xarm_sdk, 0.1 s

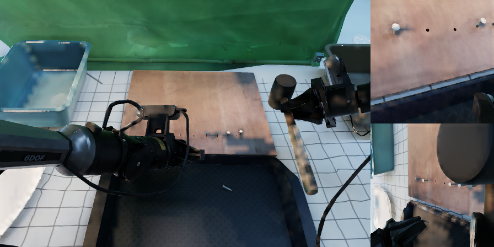R 415 -202 123, 29 79 -54, 0 -57 -82, 19. L 344 36 62, 55 -41 -73, -29 -91 30, 6. Camera 0 47 531, 67 -3 -74, -1 -100 3
right.set_servo_cartesian([414.8, -201.9, 123.5, -123.5, -9.5, -14.4])
right.set_gripper_position(159)
left.set_servo_cartesian([343.6, 36.3, 61.7, 157.5, -38.1, -3.1])
left.set_gripper_position(52)

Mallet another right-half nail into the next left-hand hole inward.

right.set_servo_cartesian([414.8, -202.0, 123.5, -123.5, -9.5, -14.4])
right.set_gripper_position(0)
left.set_servo_cartesian([369.9, 51.2, 82.1, 172.4, -53.7, -22.9])
left.set_gripper_position(8)
